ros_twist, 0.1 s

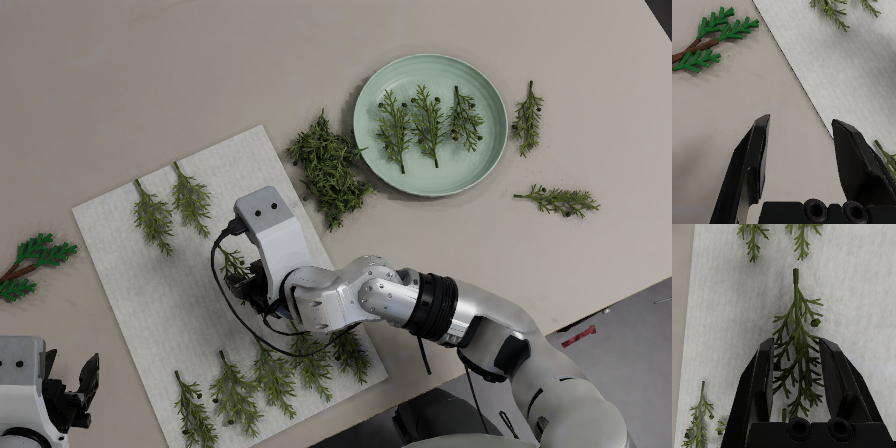R 319 79 49, 51 41 -75, 20 -91 -37, 29. L 289 278 88, 66 -34 -67, -45 -89 1, 41. Camera 89 54 926, 27 -11 -96, -36 -93 0

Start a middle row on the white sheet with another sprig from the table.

right_twist: {linear: {x: 0.026, y: 0.016, z: -0.023}, angular: {x: -0.28, y: -0.07, z: -0.21}}
right_gripper: {position: 0.000}
left_twist: {linear: {x: 0.000, y: 0.000, z: 0.000}, angular: {x: 0.00, y: 0.00, z: 0.00}}
left_gripper: {position: 0.042}
